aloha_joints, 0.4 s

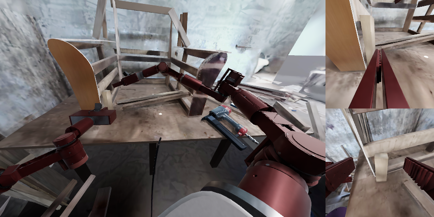R joints 8 50 15 -70 117 45 -24, 758 -189 276, 55 74 -40, 76 -64 -13, 84. L joints 4 83 -4 -92 -11 57 -76, 673 -77 170, 83 -49 -26, -51 -86 0, 0. Base. Head -36 33. Camera 86 -31 508, 67 -52 -53, -58 -81 6
[0.077, 1.454, -0.077, -1.613, -0.184, 0.995, -1.321, 0.00, 0.144, 0.873, 0.255, -1.227, 2.039, 0.794, -0.421, 0.91, 0.000, 0.000, 0.000, -0.629, 0.574]

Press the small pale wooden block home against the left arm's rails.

done
